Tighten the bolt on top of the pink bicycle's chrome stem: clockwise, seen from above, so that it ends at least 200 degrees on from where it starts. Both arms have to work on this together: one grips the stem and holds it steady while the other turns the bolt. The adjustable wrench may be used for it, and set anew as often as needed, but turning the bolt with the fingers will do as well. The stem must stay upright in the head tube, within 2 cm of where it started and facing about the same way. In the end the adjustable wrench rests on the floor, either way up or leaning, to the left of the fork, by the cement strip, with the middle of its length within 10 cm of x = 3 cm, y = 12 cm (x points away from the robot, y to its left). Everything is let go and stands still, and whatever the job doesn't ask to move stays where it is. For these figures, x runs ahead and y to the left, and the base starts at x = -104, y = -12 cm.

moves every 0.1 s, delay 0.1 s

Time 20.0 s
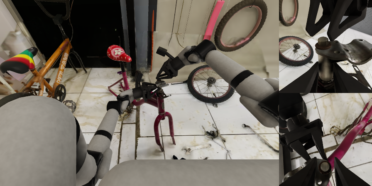C546 R516613382429570504526522594027e581567297 L520624378595495531528473408021e460600276

hold
R500503499500499500495
R501506498500499500495
R501506498500500500476
R501503499500500500479
R501501500500501500489
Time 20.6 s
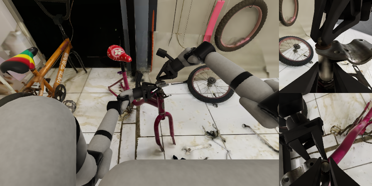C546 R516615382429570503525522594012e581568297 L520624378595495531529473408021e460600276

R501501500501502499489
R502502501502511497489
R502502502502519495490
R503502502503526494490
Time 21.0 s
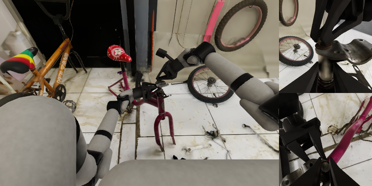C546 R516615382432572511535519592012e581570296 L520624378595495531529473408021e460600276

R502502501504529493490
R502504500504531493490
R501502500504532493490
R501502500504532493490
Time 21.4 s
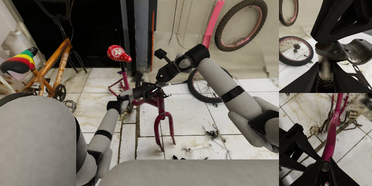C546 R517615383451577541571508570012e575582290 L520624378595495531529473408021e460600276

R501502500503532493490
R501502500503527494490
R500502499502523496490
R498501499501512499490
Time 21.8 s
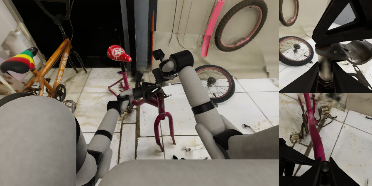C546 R518615384481578560593495536012e554594285 L520624378595495531529473408021e460600276

R499502499499504501490
hold
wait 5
R500501500499499501515
R499500500499499501515
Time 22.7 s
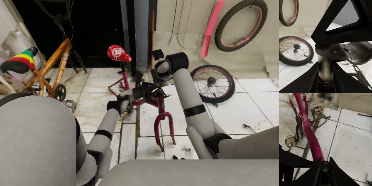C546 R518615384487577562596493528012e548595284 L520624378595495531529473408021e460600276

R498501500498494503513
R498499500498489504500
R502497500498480504500
R501497500497472506500
